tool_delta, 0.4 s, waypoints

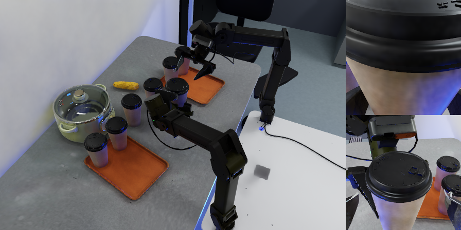R 51 772 971, -54 34 -77, -82 -1 57, 87. L 16 868 913, 30 35 89, 95 -2 -31, 71. Camera 1111, 0 72 70, 100 0 0

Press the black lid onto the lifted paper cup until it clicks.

R538498535501497503460 L500500500500500500459
